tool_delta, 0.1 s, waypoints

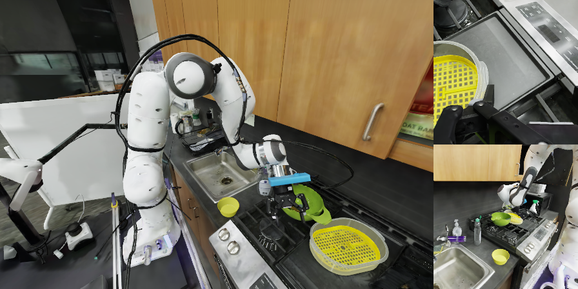R 245 578 432, 9 72 -69, -99 13 1, 88. Camera 763, -2 46 89, 100 5 0

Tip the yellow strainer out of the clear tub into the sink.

R501463524500499493499
